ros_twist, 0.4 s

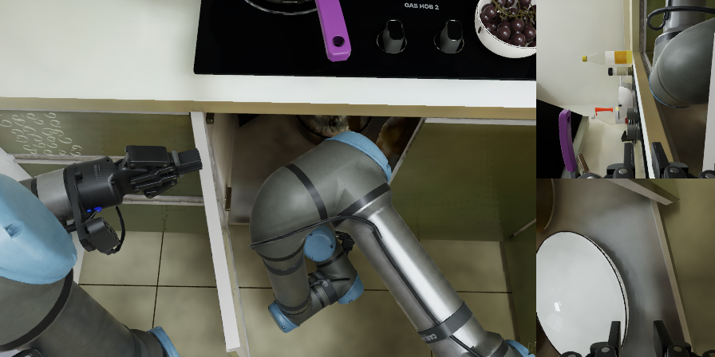R 557 -173 -634, 53 -15 -83, -80 23 -55, 30. L 390 92 24, 31 -95 -1, 0 1 -100, 18. Camera 61 -30 694, 41 1 -91, 3 -100 0

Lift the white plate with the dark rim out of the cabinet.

right_twist: {linear: {x: 0.008, y: -0.002, z: -0.004}, angular: {x: 0.00, y: 0.00, z: 0.00}}
right_gripper: {position: 0.030}
left_twist: {linear: {x: -0.007, y: -0.034, z: 0.023}, angular: {x: 0.12, y: -0.13, z: -0.17}}
left_gripper: {position: 0.024}
